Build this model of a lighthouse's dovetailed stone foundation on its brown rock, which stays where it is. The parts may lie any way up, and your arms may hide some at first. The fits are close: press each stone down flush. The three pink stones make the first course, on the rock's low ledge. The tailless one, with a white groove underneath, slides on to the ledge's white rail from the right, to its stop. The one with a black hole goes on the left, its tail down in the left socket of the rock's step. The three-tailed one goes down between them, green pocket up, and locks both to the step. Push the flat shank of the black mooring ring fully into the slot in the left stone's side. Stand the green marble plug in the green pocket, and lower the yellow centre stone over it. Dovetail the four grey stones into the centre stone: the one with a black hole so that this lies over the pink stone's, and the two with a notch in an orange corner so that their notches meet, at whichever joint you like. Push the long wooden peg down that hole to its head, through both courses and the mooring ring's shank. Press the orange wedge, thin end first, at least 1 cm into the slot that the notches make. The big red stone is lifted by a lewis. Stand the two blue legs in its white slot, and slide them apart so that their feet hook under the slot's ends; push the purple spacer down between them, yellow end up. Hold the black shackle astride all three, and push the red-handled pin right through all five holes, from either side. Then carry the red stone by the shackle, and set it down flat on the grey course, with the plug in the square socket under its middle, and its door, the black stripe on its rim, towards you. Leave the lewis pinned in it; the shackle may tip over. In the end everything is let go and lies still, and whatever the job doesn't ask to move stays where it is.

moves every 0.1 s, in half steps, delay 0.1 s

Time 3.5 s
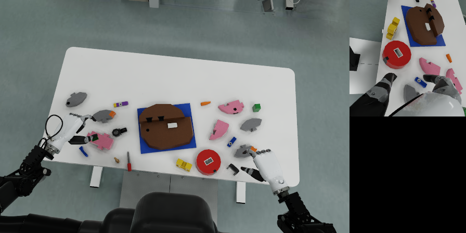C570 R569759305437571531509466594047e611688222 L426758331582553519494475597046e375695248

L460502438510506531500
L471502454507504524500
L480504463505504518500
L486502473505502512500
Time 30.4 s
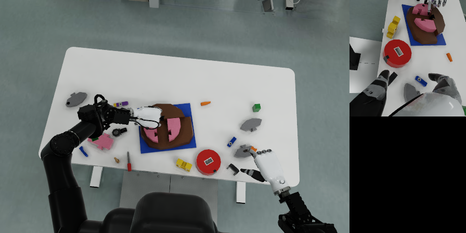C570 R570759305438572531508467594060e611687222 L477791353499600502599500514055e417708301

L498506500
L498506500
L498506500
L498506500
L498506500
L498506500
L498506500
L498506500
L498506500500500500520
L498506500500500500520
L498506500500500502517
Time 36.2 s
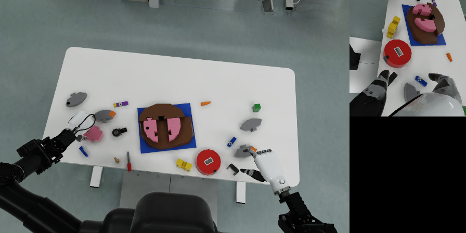C570 R570759305438572531508467594060e611687222 L407797344500600500536501593066e383700274

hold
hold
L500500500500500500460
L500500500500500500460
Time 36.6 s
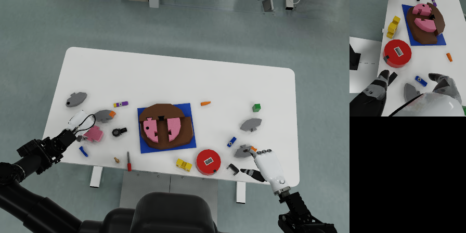C570 R570759305438572531508467594060e611687222 L407797344500600499536501593056e383700274

L500500500500500500460
L500500500500500500460
L500500500500500500460
hold
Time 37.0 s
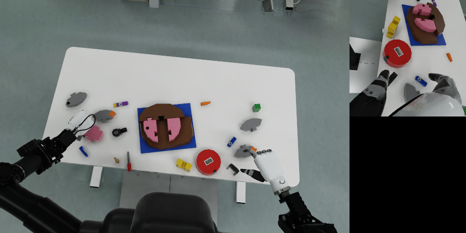C570 R570759305438572531508467594060e611687222 L407797344500600499536501593046e383700274

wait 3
L500484500
L500468500
L516446503502506500490
L532432506502512500490
L561422510504522498490
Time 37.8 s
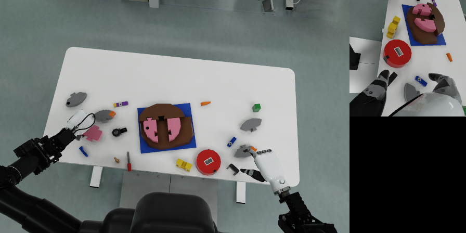C570 R570759305438572531508467594060e611687222 L408792343499600498537502593046e382698272

L577420511504528498490
L597428512502534498490
L607438513502538500490
L617456511502542500490
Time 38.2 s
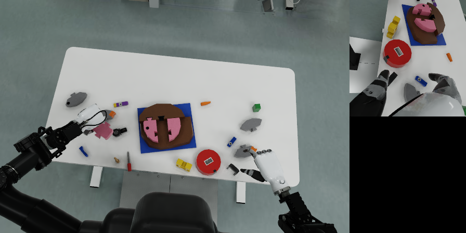C570 R570759305438572531508467594060e611687222 L425777344499600499557502582046e384692272

L621470510502544500490
L625484510502544500490
L627490510502544500490
L627496506500544500490
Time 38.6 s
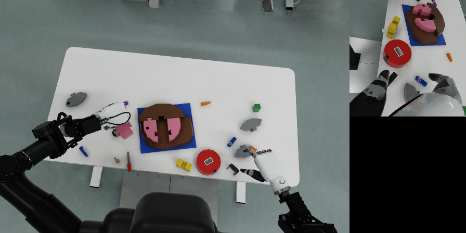C570 R570759305438572531508467594060e611687222 L449772346499600500579501561046e392691282

L625498508500544498490
L619498507500542500490
L611500505500540500490
L592500502502532500490
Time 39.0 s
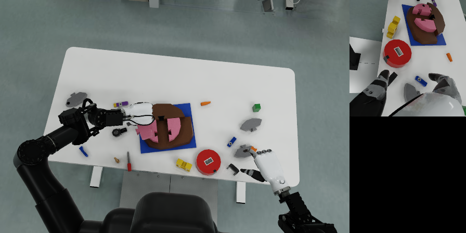C570 R570759305438572531508467594060e611687222 L473772348499600499594501534046e406693294

L572500503502524500490
L554500501500520500490
L542498501500514500490
L532500500500510500490
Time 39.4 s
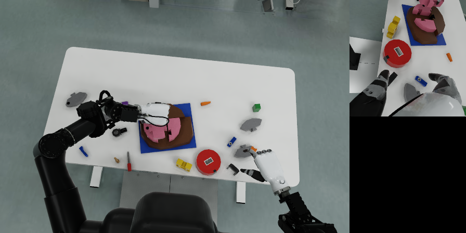C570 R570759305438572531508467594060e611687222 L486772349499600500598501518046e416695299

L526498500500508498490
L514498499
L506498500e512492501
Le510490501
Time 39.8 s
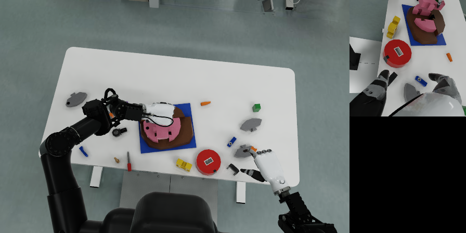C570 R570759305438572531508467594060e611687222 L490772349499600501599501514046e419696300

L502496504
L502496502
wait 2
L500514502
L500532504
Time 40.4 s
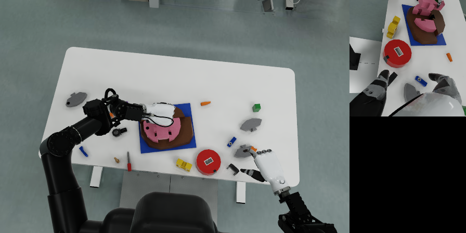C570 R570759305438572531508467594060e611687222 L490772349499600500599501514046e420695300

L498550500498502502490
L500554498
L500546498
L500538498
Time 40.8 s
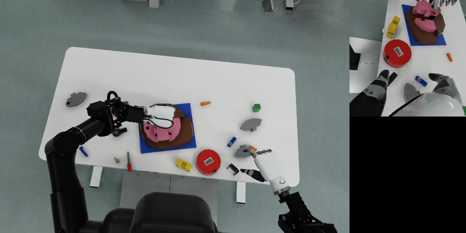C570 R570759305438572531508467594060e611687222 L490780350499600501599501513046e422700302

L500528498e516506503
L500522496e514500503
L500514500
L500516500
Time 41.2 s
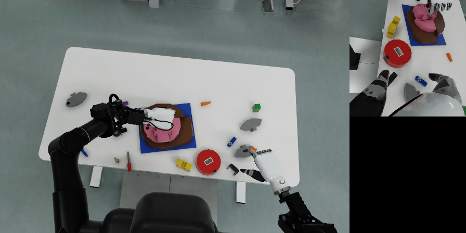C570 R570759305438572531508467594060e611687222 L491785349499600500599501513046e425702303

L498512498
L498506498
L498504498
L498504498
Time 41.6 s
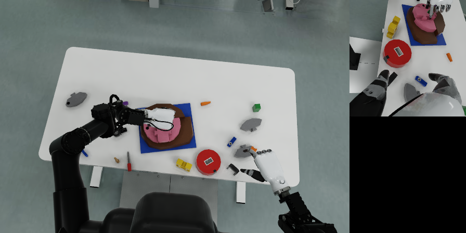C570 R570759305438572531508467594060e611687222 L491787350499600500599501513046e425703303

L498504498
L498504498
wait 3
L498502498498500500518
L498502498498500500518
L500502498498500500514
L502498502500500500505
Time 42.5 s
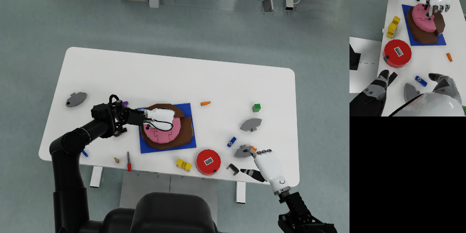C570 R570759305438572531508467594060e611687222 L490787349499600499599501513054e425703303

hold
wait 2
L504482500
L508468498500500496500
L527472490501500486500
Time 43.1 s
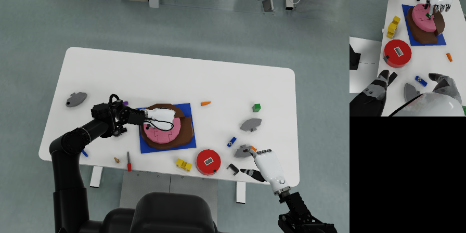C570 R570759305438572531508467594060e611687222 L490786349499600499599501513055e425703303

L543482483501498480500
L541498479499500482500
L531510484499500486500
L515520491500500492500
